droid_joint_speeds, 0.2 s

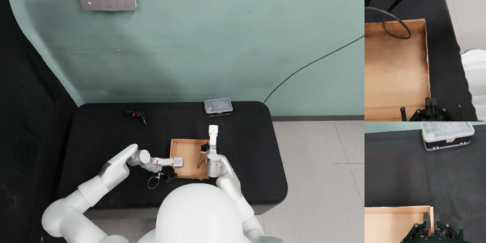R joints 21 10 -27 -98 57 53 -59, 541 -131 97, 72 -5 -70, -7 -100 0, 9. L joints -60 47 75 -98 -25 29 -55, 378 48 101, -4 -61 -79, -100 7 -1, 2. Camera -5 44 1288, 50 -3 -87, -3 -100 2

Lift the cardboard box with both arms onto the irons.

[-0.09, 0.14, -0.18, -0.18, 0.23, -0.16, -0.23, 0.93, 0.11, 0.19, -0.01, -0.26, -0.02, 0.03, 0.11, 1.00]
